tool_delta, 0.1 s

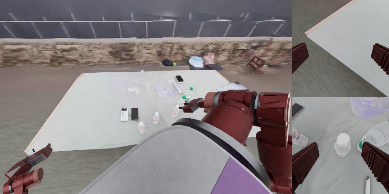R 339 694 521, -38 77 51, 80 -1 60, 62. L -727 736 168, -52 60 61, 77 1 64, 92. Base. Head -40 48. Camera 927, 0 74 67, 100 0 0

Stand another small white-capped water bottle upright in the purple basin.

R498503511500500501501 L500500500500500500500 B500500500
